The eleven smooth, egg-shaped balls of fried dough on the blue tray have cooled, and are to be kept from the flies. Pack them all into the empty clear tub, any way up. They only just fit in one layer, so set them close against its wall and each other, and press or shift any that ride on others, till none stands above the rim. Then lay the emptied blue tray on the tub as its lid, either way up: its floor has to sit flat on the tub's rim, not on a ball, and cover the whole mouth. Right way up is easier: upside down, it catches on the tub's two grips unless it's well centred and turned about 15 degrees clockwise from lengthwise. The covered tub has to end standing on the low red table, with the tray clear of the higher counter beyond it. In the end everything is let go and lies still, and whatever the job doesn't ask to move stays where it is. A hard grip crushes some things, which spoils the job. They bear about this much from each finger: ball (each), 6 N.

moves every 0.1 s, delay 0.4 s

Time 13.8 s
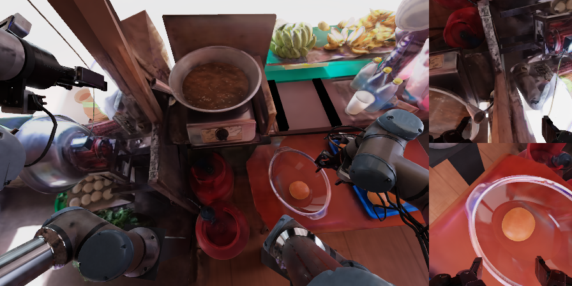C562 R590667303495600492424501565068 L411582337504587550400499510087

R503500503
R515497511500499500500
R534495522499497500500
R558493536499495500500
R583495548498493501500
R606500557498491501500
R626509562497490502500
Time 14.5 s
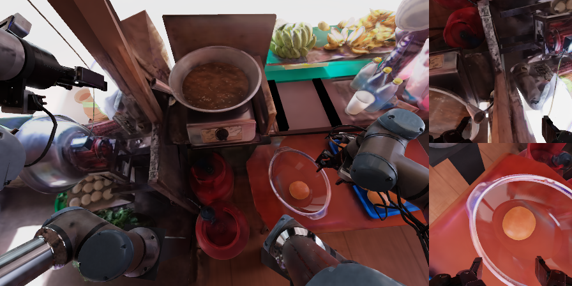C562 R591667303495600492424501565068 L411582337504587550400499510087

R602510548498492501500
R612521546498491502500
R620532542498491502500
R597528532498493502500
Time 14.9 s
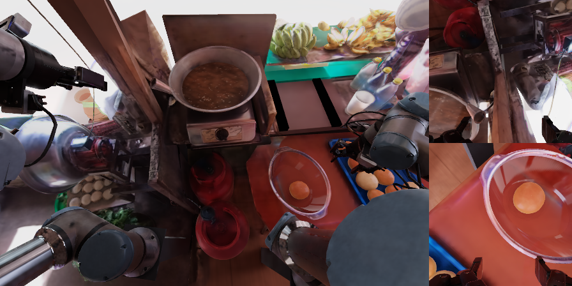C562 R609666314495599491421502561068 L411582337504587550400499510087

R607538529498492502500
R611547524498492502500
R616555520498491502500
R591545514498493502500
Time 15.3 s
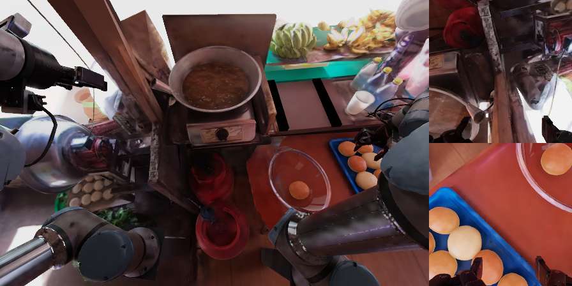C562 R636670326494599488417502555068 L411582337504587550400499510087

R583546509499494502500
R569542505499495502500
R555535502499496502500
R538525501499497501500
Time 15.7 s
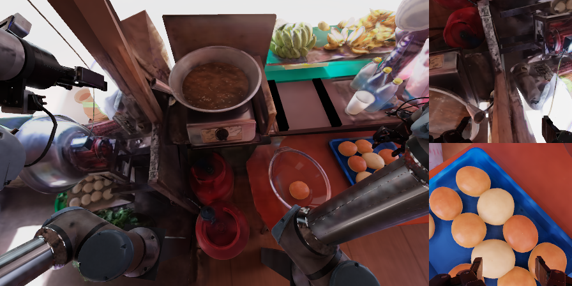C562 R662680333493599486413501550068 L411582337504587550400499510087

R523516500
R512509500
R506505500
R503502500
